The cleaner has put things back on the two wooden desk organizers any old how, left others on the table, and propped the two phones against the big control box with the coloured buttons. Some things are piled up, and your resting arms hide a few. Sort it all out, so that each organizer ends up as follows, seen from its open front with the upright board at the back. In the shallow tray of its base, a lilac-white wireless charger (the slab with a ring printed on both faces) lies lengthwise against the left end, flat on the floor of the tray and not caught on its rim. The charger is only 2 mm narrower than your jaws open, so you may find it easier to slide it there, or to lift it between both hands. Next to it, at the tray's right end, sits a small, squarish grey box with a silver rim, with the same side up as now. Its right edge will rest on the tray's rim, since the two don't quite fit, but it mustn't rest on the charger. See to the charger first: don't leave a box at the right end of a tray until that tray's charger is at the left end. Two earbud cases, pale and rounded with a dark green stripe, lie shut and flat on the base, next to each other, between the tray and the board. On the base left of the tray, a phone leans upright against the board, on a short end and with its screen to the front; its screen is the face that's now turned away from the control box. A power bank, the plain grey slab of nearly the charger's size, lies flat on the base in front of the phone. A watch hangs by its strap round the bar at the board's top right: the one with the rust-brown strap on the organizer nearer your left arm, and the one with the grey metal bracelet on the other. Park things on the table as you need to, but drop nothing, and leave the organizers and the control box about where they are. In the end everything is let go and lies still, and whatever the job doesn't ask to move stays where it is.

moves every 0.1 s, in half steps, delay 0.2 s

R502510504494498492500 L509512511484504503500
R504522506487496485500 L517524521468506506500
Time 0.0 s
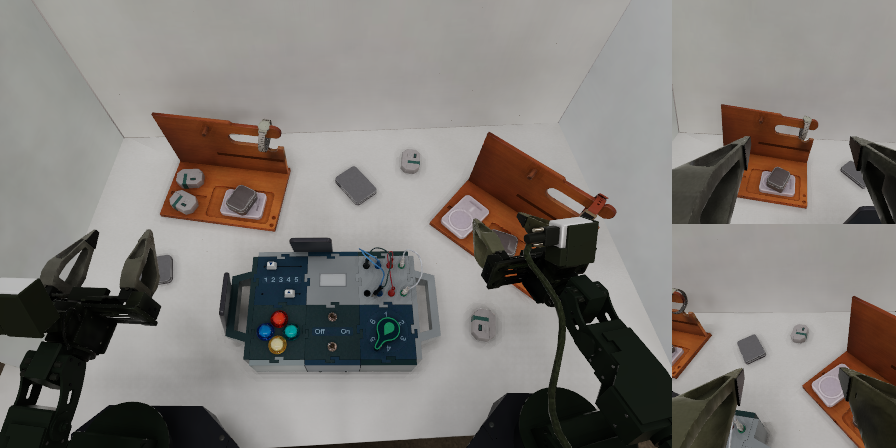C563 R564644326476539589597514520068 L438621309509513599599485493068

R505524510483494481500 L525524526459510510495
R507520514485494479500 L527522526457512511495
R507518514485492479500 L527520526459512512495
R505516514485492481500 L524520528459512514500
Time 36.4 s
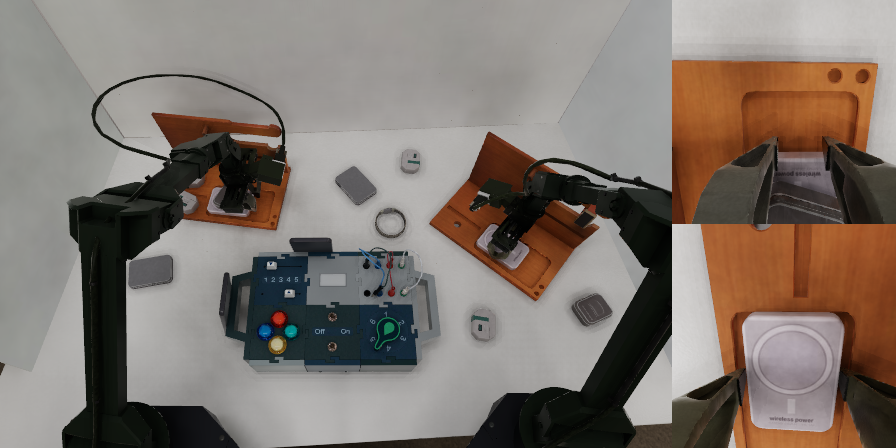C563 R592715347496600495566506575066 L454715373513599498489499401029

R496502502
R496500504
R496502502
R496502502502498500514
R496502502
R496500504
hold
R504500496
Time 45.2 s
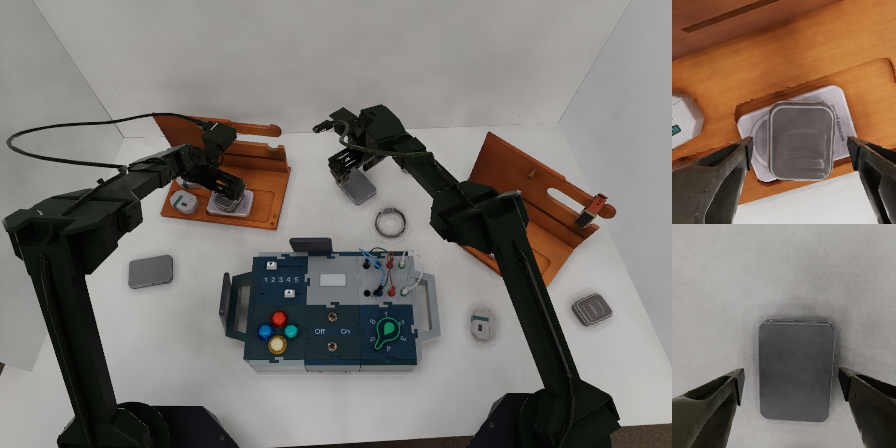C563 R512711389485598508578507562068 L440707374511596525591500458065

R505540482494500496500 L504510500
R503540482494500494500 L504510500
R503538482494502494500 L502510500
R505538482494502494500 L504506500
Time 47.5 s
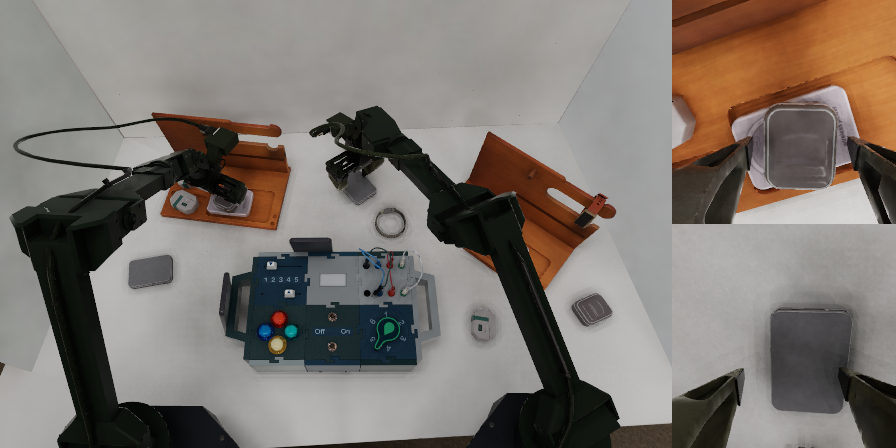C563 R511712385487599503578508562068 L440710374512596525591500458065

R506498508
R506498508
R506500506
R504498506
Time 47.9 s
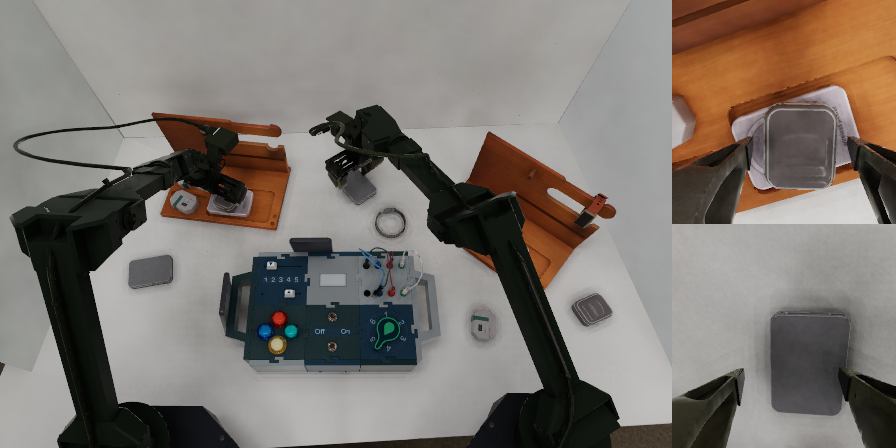C563 R511711386487599504578508562068 L440710374512596525591500458065

hold
hold
hold
hold
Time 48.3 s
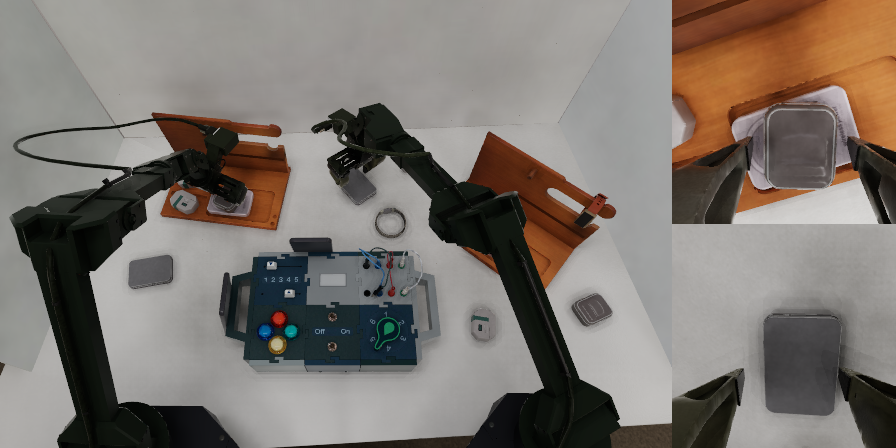C563 R511711387486599505578508562068 L440710374512596525591500458065

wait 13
R504504500498502500500
R510504503
R510504503
R512506505
R516510505498500500500
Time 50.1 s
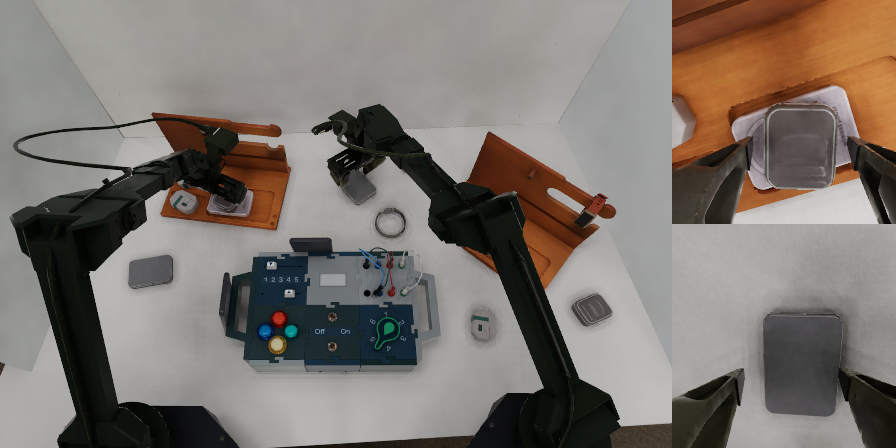C563 R512711387486599504578508562068 L440710374512596525591500458065

R516516503
R514516503
R508514504
R506512504
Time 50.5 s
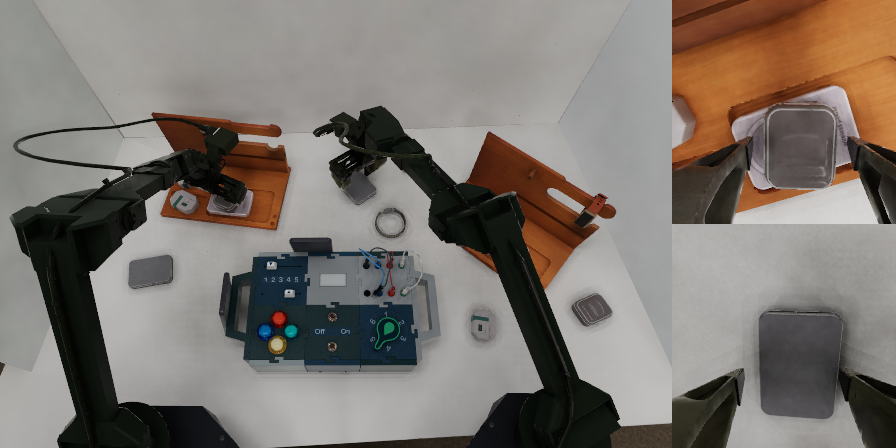C563 R513713387487599503578508562068 L440710374512596525591500458065

R504508504
R504502504
R502502502
R498500500
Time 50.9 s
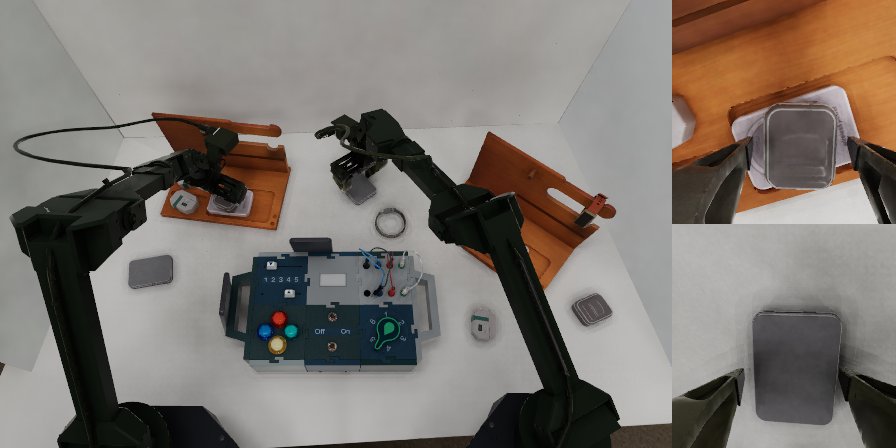C563 R513715387487599503578509562068 L440710374512596525591500458065

R498500500
R498504496498502498500
R496504496
R496508496
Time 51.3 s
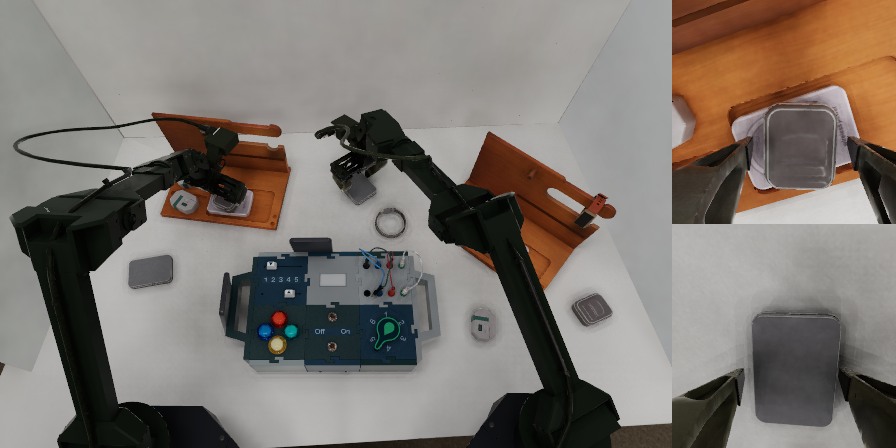C563 R513715387487599503578508562068 L440710374512596525591500458065

R494508498
R496506498
R496504498
R494502498504502498500
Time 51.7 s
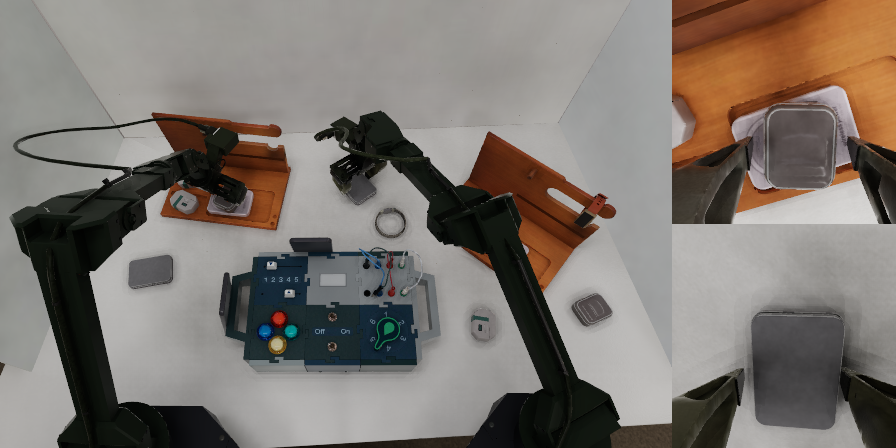C563 R513717386487599502578508562068 L440710374512596525591500458065

R494502496506502498500
R496500494506500498500
R494496494
R496496496
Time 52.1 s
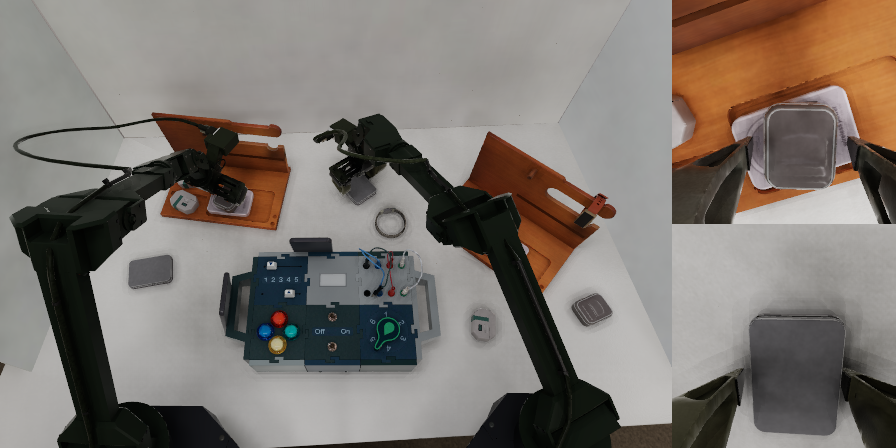C563 R513718387488599505578506562068 L440710374512596525591500458065

R496496496
R496496494
R496494496
R496496494
R496496496
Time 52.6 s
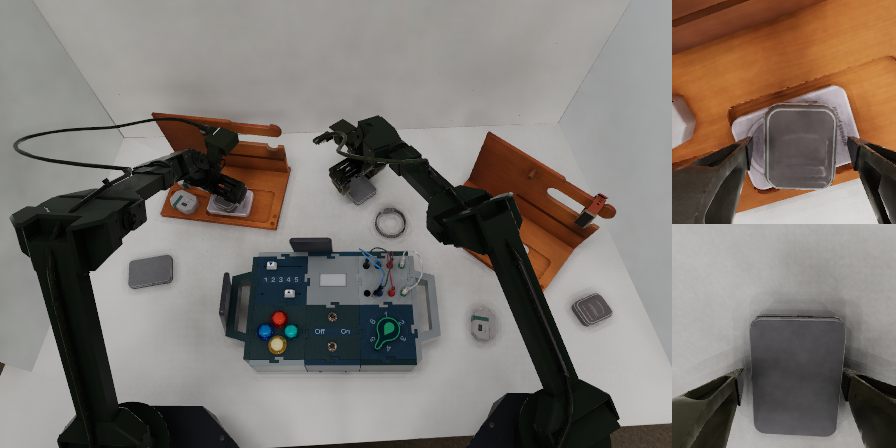C563 R513718387488599506578505562068 L440710374512596525591500458065

R496496498
R498496500
hold
hold
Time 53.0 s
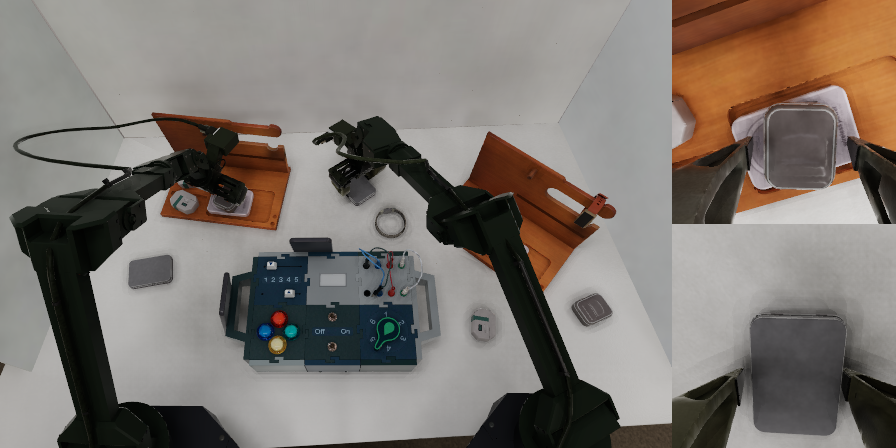C563 R512718386489599506578505562068 L440710374512596525591500458065

R498496500
R498496500
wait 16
R500500500500500500482 L500502500498498500474
R500500500500500500482 L500502498498498500474
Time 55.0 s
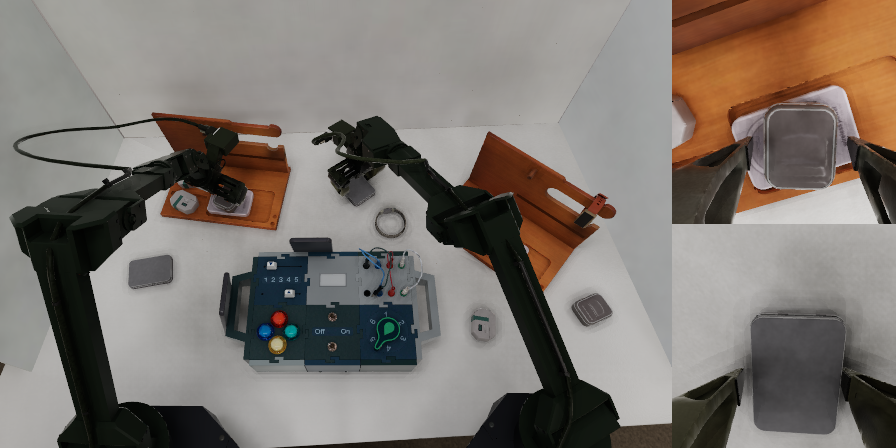C563 R512718386488599506578505562068 L440710374512596525591500458065

R500502500500500500489 L500500500500500500485
R500502500500500500489 L498500502500500500489
R500502500500500500489 L498500502500498500489
L500500502500500500489
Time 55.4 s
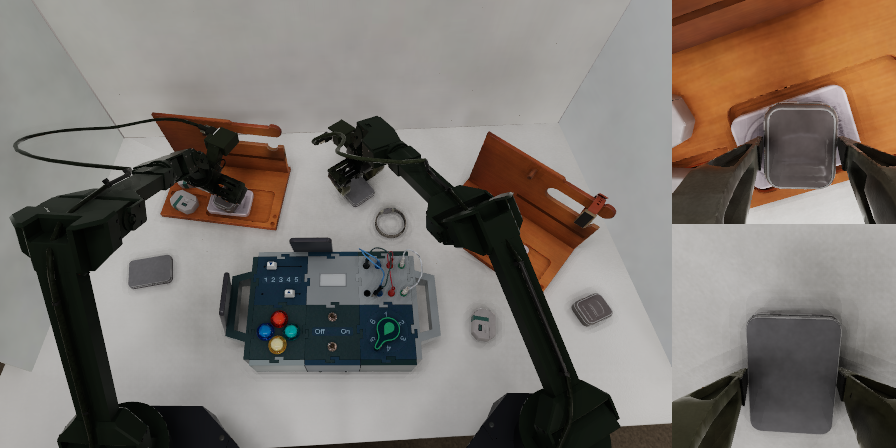C563 R512718386488599506578505562062 L440710374512596525591500458051

R498486504 L500488504502500500490
R498468508504500500490 L502478506504500500490
R518452499 L502474508
R537436492504496502490 L500470508
R534454494 L502470508
R553478489500498500490 L508464508504494500490
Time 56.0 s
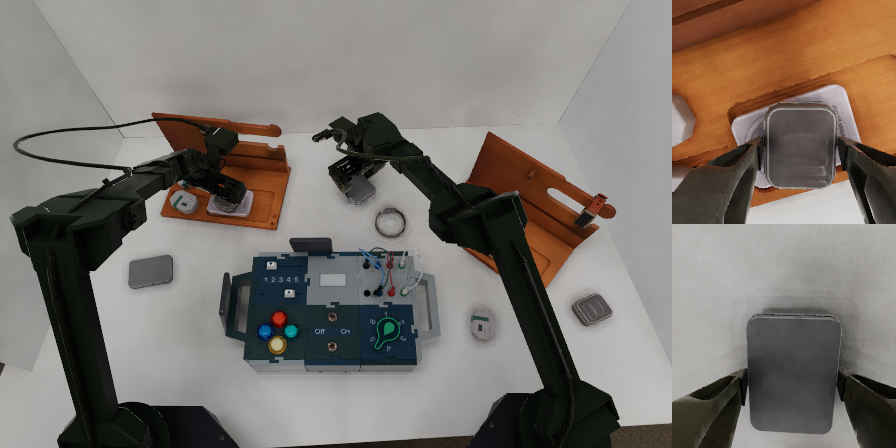C563 R513713385488599506577505563062 L440710374511596524591500458051

R571494480500496500490 L514458507504490500490
R584494475 L518452507504490500490
R588494473500496500490 L532462504504490500490
R588496471500496500490 L540472500504486500490
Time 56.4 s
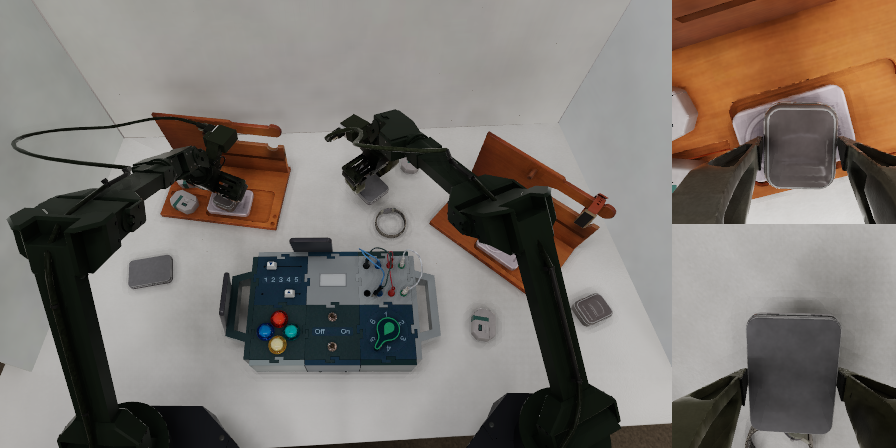C563 R521708382488599506575505566062 L441707374510596524593500462051

R586500469498494500490 L546480499504486500490
R584500469 L546480497504486500490
R586504467498496500490 L544480495502486500490
R586502469498496500490 L542478495502484500490
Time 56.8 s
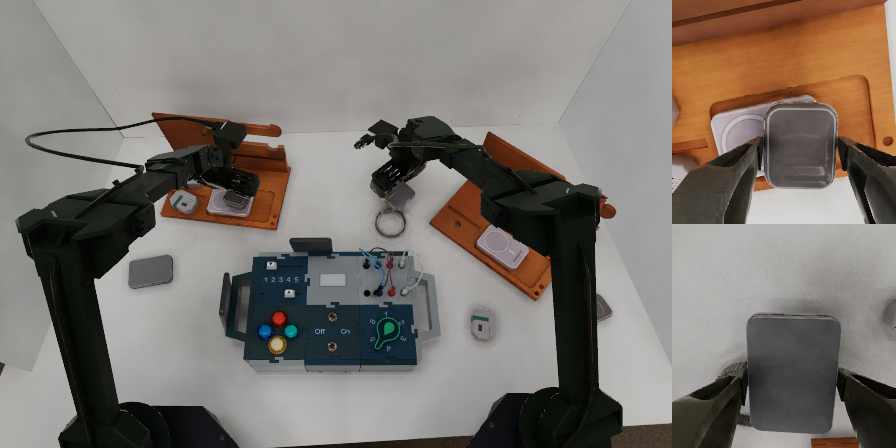C563 R535707377487599506572505569062 L448706374508596525596500471051

R559504478 L528478498504490500490
R559504478498498500490 L528476498504492500490
R566504470498496500490 L532476498504488500490
R580502467498494500490 L538476496502486500490
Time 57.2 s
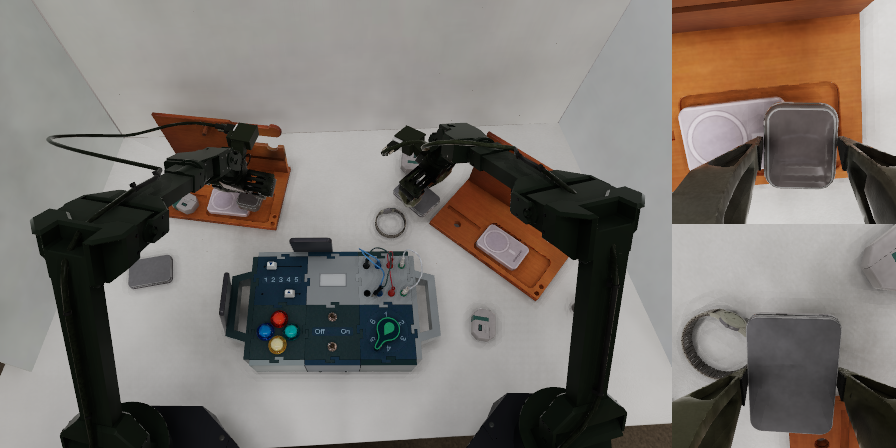C563 R547706372487599506570505571062 L454705372506597525598499480051

R590502467 L532486496502490500490
R588504467496498500490 L518492503504496500490
R576504469 L506494508506498500490
R558506471496498500490 L502498508
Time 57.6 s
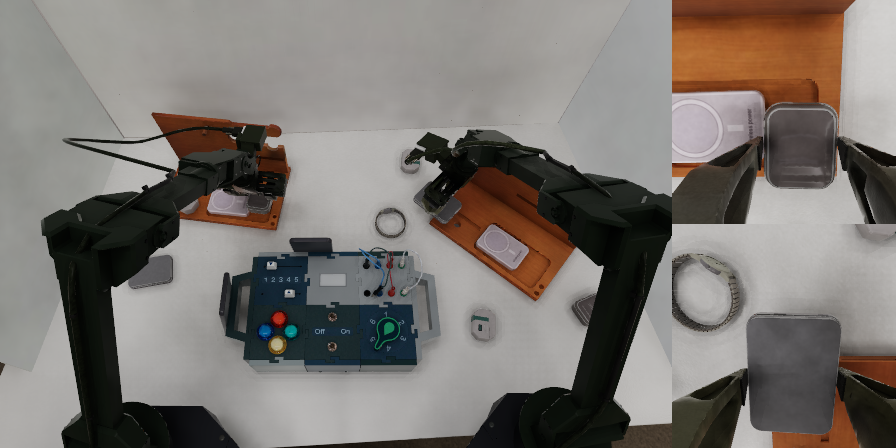C563 R559704368487599505567505574062 L460705371504597525599500487051

R541522478 L500504504
R529532482 L500508502
R525538483496498500490 L500514500
R523538483 L500516498
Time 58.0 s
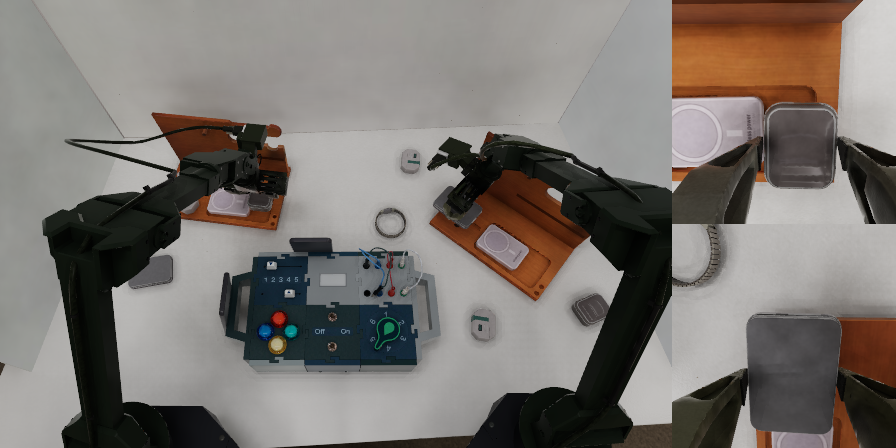C563 R568704364487599506566504575062 L460705372504596527599500488051

R519536483492500502490 L500510498
R513540483492502502490 L500508498
R509544485492502500490 L500510498
R507548482492502500490 L500514496
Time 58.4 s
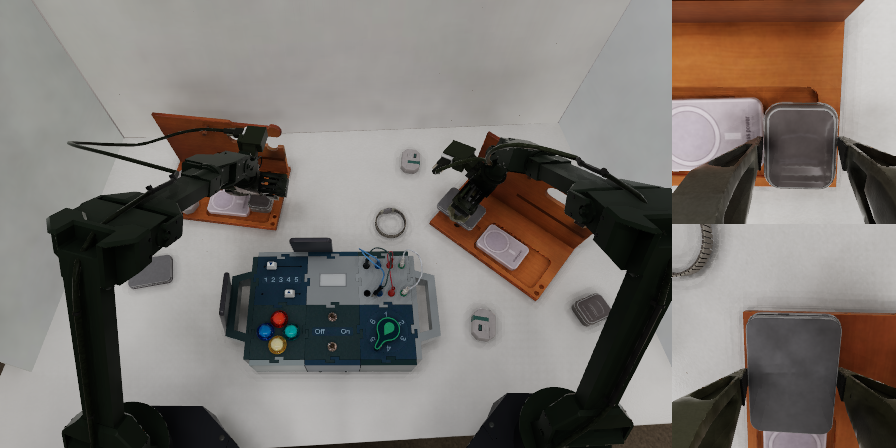C563 R570705364486599507564503576062 L460707372504596527599500488051

R507548482492500500490 L500514496
R509548483490502499490 L500514496
R507544480490502499490 L500510496
R507536482492502500490 L500508496
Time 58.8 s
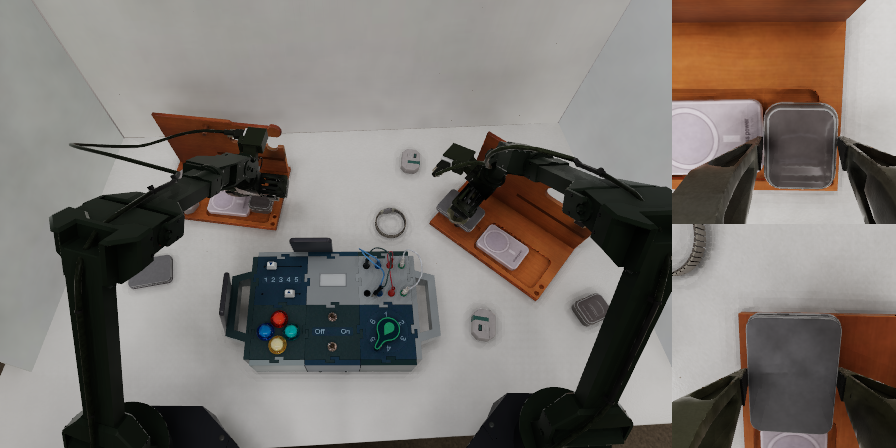C563 R570708365486599507565503576062 L460708372504596527599500488051

R507532484492502500490 L500506496
R507532482492502500490 L500504496
R507532480490500499490 L500504496
R507532482490500499490 L500504496
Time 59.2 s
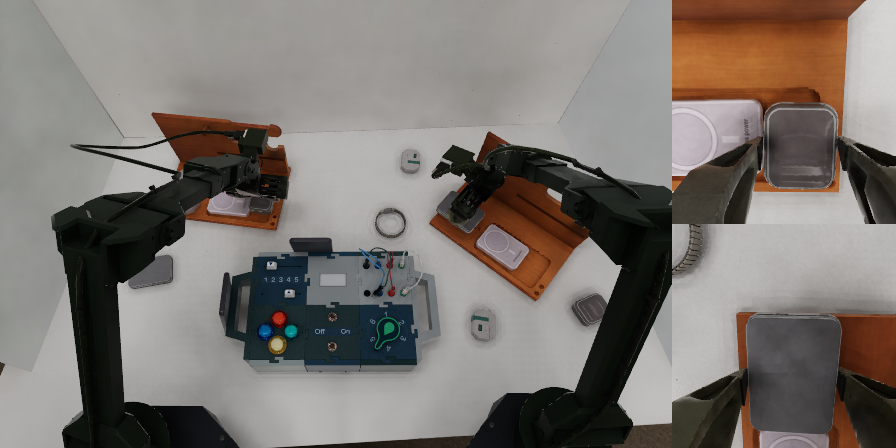C563 R570709365487599507565503576062 L460709372504596527599500488051

R507522486494502500490 L500502498
R506512492 L500502496
R504506496 L500502496
R502504496 L500502498
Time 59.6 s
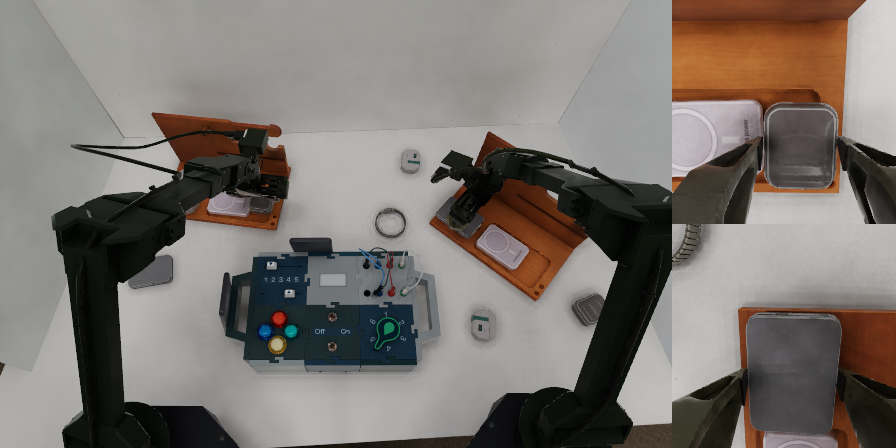C563 R571712363487599504565505576062 L460709372503596527599500488051

L498502498
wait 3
R502504498498498500490 L500504498
R506506496496498498490 L500508498500498502490
R506508496 L500514498
R504508500 L500518500
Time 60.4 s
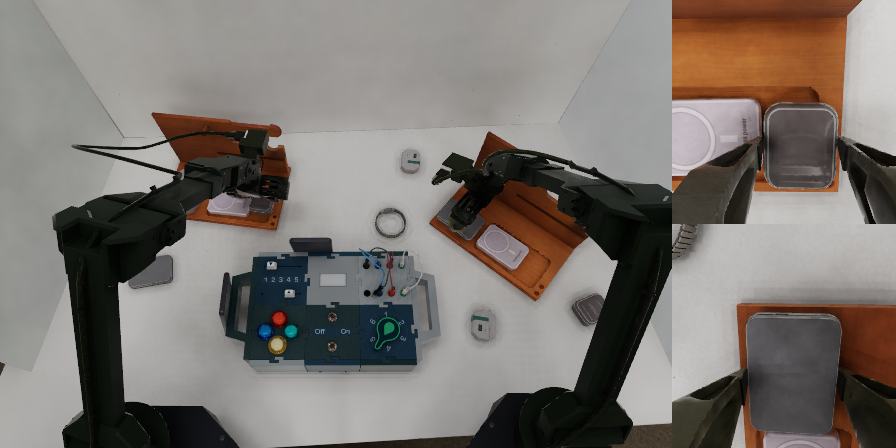C563 R571713362487599503565506576062 L460709372503596527599500488051

R502504506 L502514500
R502504504 L502506500
R502504504
R502502504
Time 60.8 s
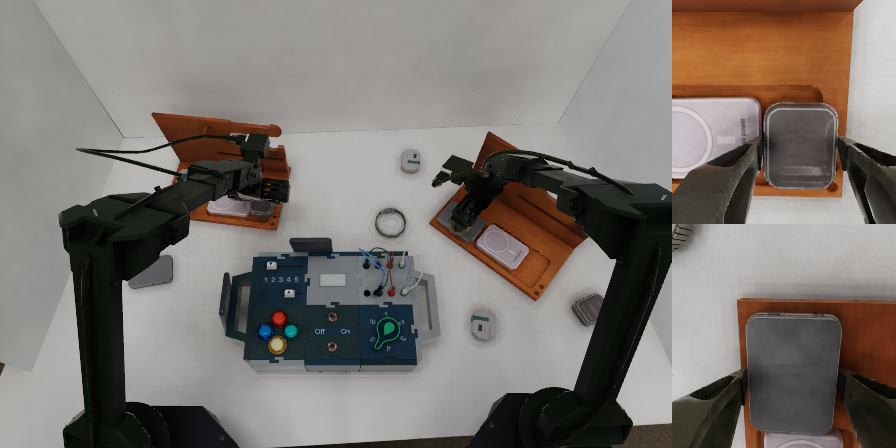C563 R572714361487599502565507576062 L460712372502596527599501489051

R502504504500500500514 L502500500500500498514
R502504504500500500507 L500500500500500498510
R504502502500500500505 L500502500500500500506
hold
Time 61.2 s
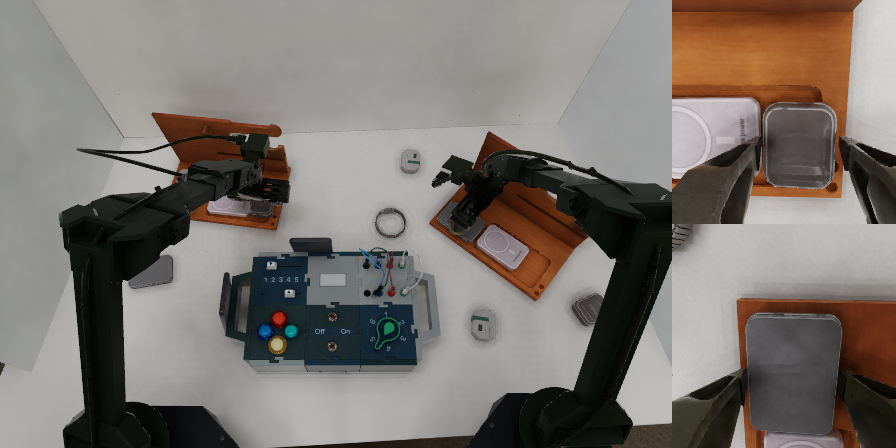C563 R572714361487599502565507576065 L460712372503596527599500489057

hold
hold
R502488506502500500500 L502486504
R501474510504500500500 L504470508504500498500
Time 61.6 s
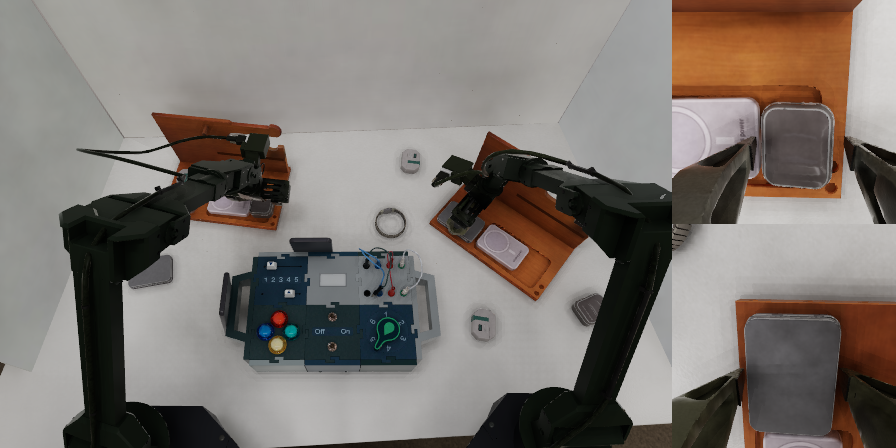C563 R572714361487599502565507576067 L460712372503596527599501489060

R499460510 L504454508
R497446510 L503436510
R498438506506506500500 L499430510504490496500
R496438502506516502500 L497434510502480492500
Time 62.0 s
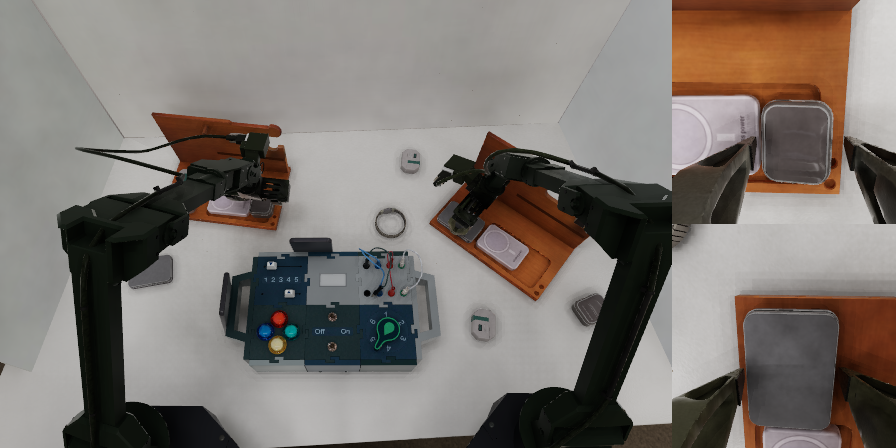C563 R572713361487599501565507576068 L460710371503596527599500489060

R497452488502528504500 L485450509501468488500
R498468472500536506500 L475458513503460484500
R498478464498540508500 L469464516503454482504
R498480464500540508500 L465472514503454484500
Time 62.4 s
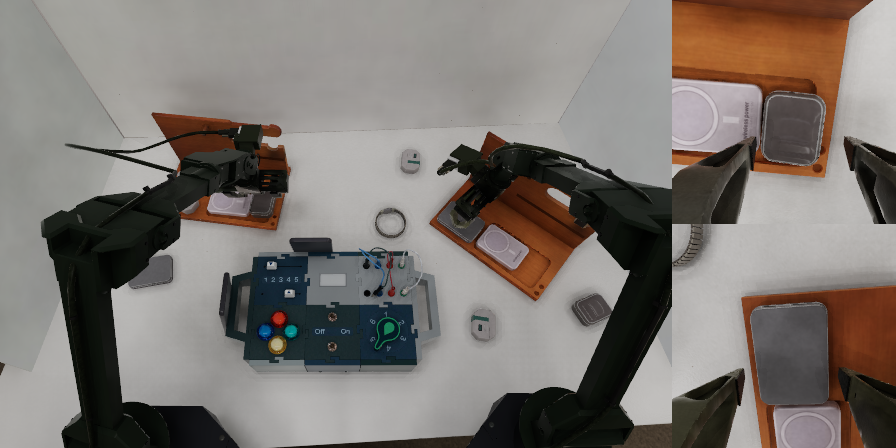C563 R572706360486599503573508568068 L460704371504597525600496502060

R498484464498540508500 L465478510501454484507
R498484464498542508500 L465478508501456484505
R496488462498542508500 L467480508501456484500
R498490462498540508500 L465482508499454484500
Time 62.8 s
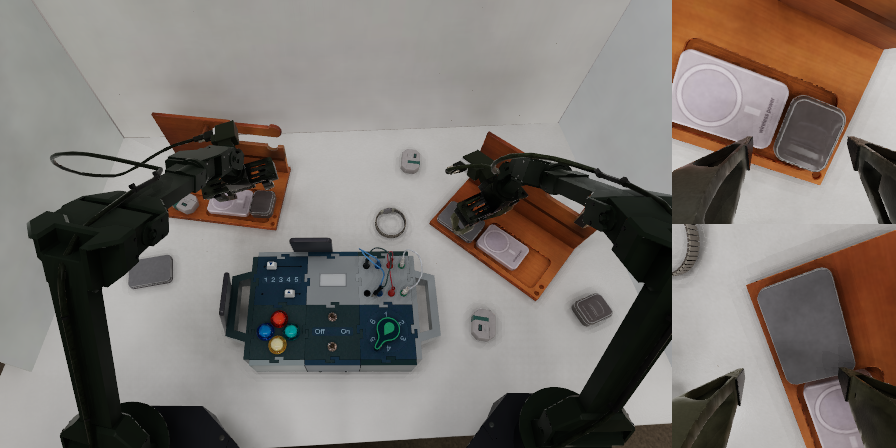C563 R573705354483599504587513547068 L455703371506597525595487529066

R498488464497540510500 L467482510501454484500
R498490462495540510500 L465484508499454484500
R498492462495542510500 L465484508499456486500
R498492460496542508500 L466484506499456486500
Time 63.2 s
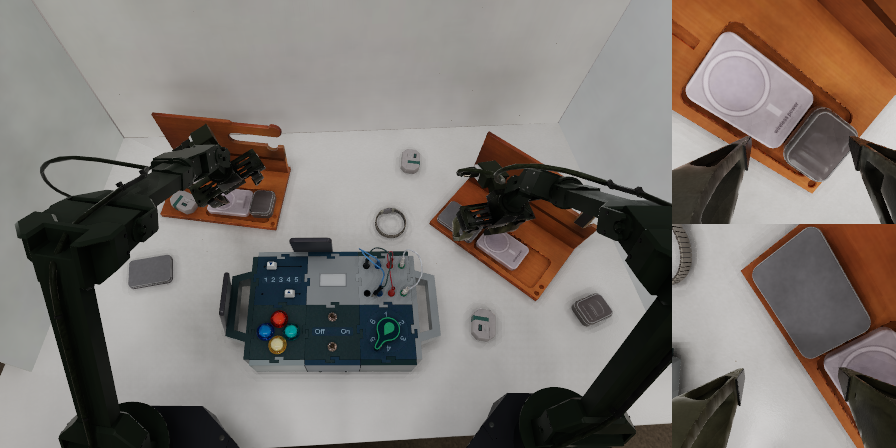C563 R573705347480598506596518523068 L450703372508597525582479554067

R498494462494540508500 L466486506497456486500
R498494460493540510500 L464486506497454484500
R498496460493540510500 L464486506497454486500
R498496460493540510500 L464488506497454486500
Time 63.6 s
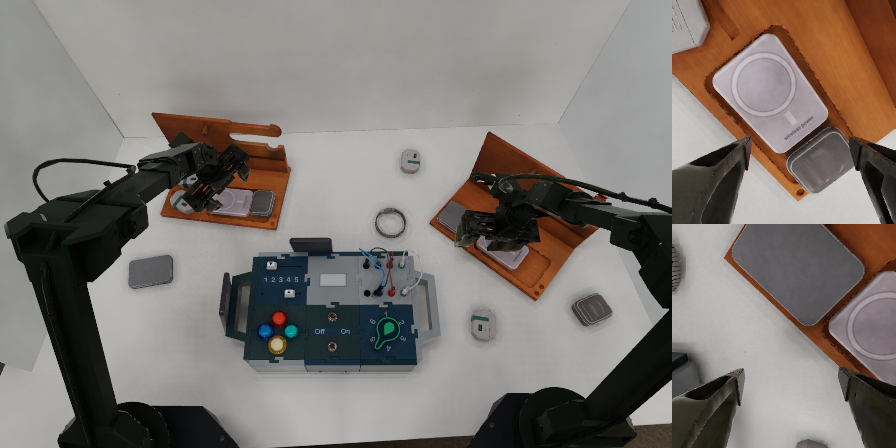C563 R573704341477597507597524497068 L446703372510596524562475574067

R498496460491540509500 L466488504495456486500
R498496460491540509500 L466490504495456486500
R501496458491540509500 L464490506495456486500
R501498458491540509500 L464490506495456486500
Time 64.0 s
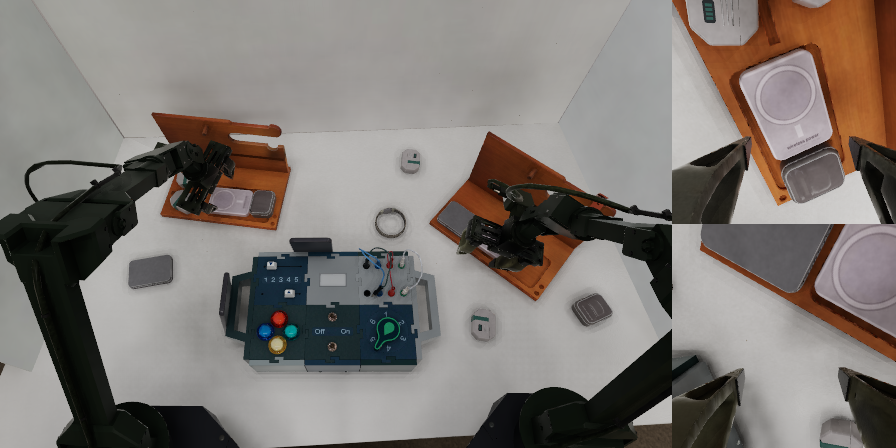C563 R573705335473596508592528472068 L441703372512596524537474589067

R501498456489540509500 L461492508495456486500
R499500456489540509500 L463492508495454486500
R499500458489540509500 L463494508495454486500
R499500458489540509500 L463494508493456486500
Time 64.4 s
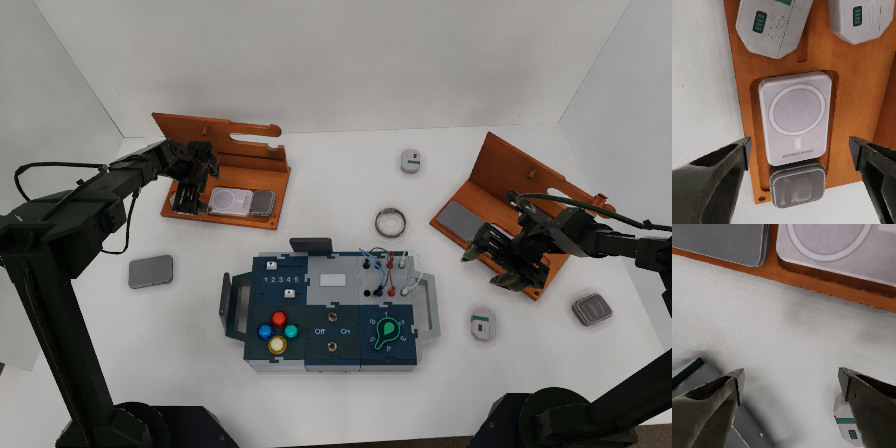C563 R574704328470595510580531448068 L436702372514596523510475596067

R499500456487540511500 L464494506493456486500
R501498454487540511500 L462492506493454488500
R501500454487540511500 L464492506493454488500
R499500454487540511500 L466492506493456488500
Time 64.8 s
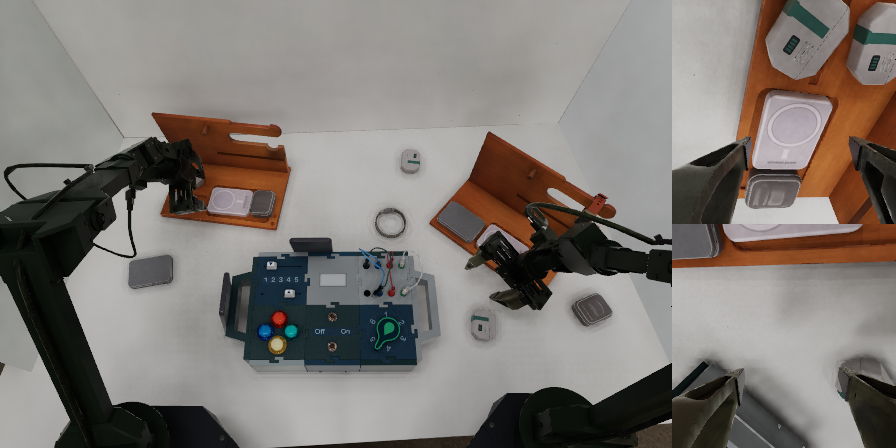C563 R574704322467594512563531429068 L431702372516596523481480596067

R499500454485540511500 L464492506491456485500
R499500454485538511500 L464494506491456485500
R499500452485538511500 L464492506491456485500
R499500450483538511500 L466492506491456487500
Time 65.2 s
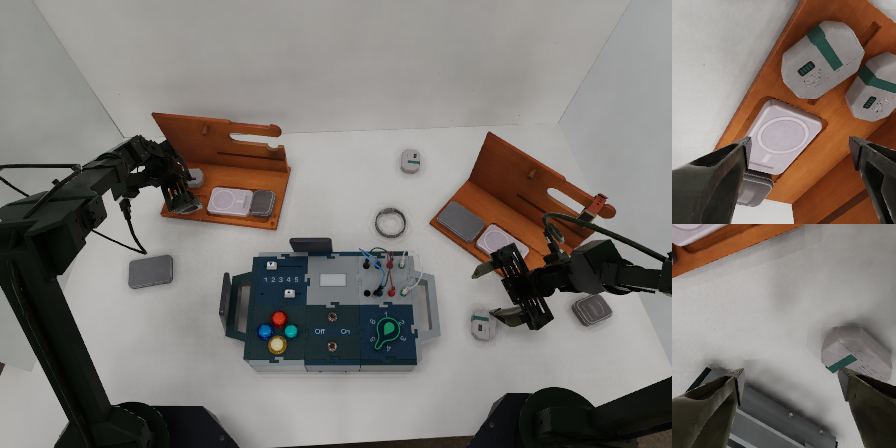C563 R575704316464592514541529413068 L426701372517596522455488588067

R499500450483538513500 L464492506491456487500
R499500450483538513500 L464492504491456487500
R501496454483538513500 L462494504491454487500
R503494454483538513500 L462496504491454487500
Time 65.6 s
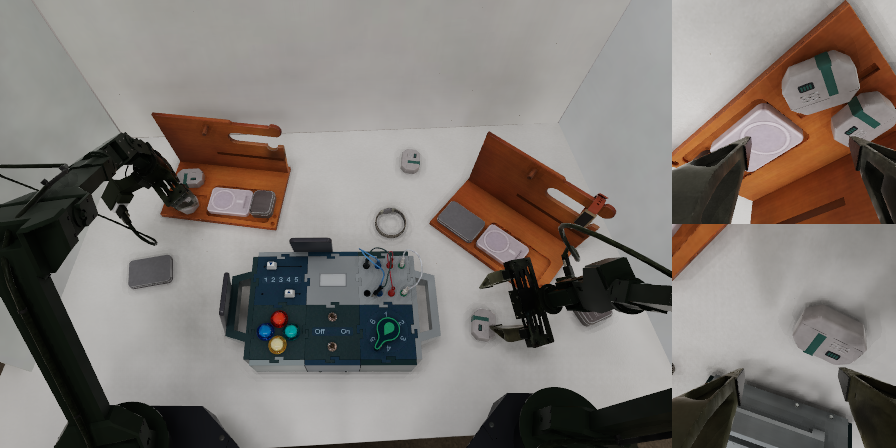C563 R576704309462591515518523404068 L421700373519596521432498573067

R500506472483534513500 L468504504491456487500
R497516486483530513500 L474508502491460487500
R494520492485522511500 L482506503494470492500
R494520492490512507500 L488508503496484494500
